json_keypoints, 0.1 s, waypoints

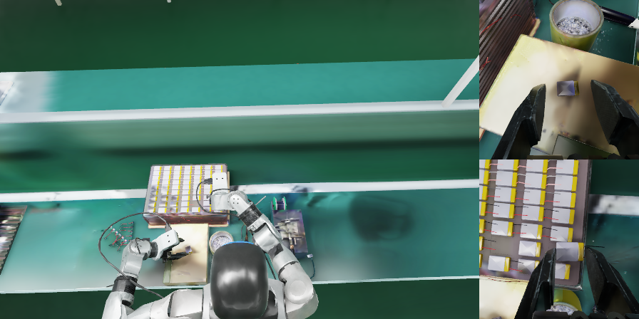R 370 71 130, 50 7 -87, 7 -100 -4, 28. L 212 201 82, 24 -72 -65, -95 -32 1, 43. Camera -99 0 1066, 56 0 -83, -2 -100 -2
{"right": {"points": [310.8, 62.8, 234.0, 368.6, 94.9, 131.0, 371.9, 47.2, 129.1]}, "left": {"points": [183.8, 288.3, 159.4, 182.5, 191.4, 82.0, 242.1, 211.3, 81.4]}}

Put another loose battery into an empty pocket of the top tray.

{"right": {"points": [303.0, 86.0, 218.2, 362.8, 103.7, 114.0, 362.4, 66.8, 114.1]}, "left": {"points": [184.2, 289.1, 159.4, 183.1, 192.0, 82.2, 242.7, 212.2, 81.6]}}
